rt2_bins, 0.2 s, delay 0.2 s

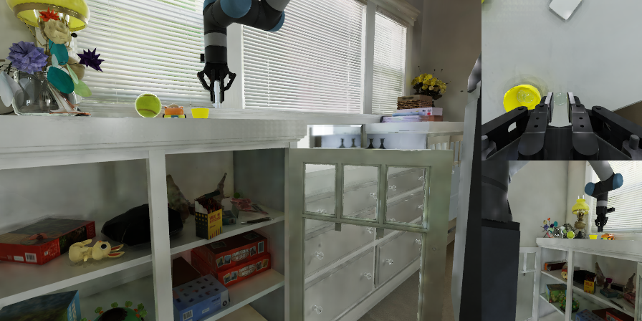R 699 -123 463, -1 1 -100, -64 -77 0, 18. Camera 120 539 349, 59 -80 -11, -81 -59 -2

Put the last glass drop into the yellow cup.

0 128 129 119 128 128 128 255
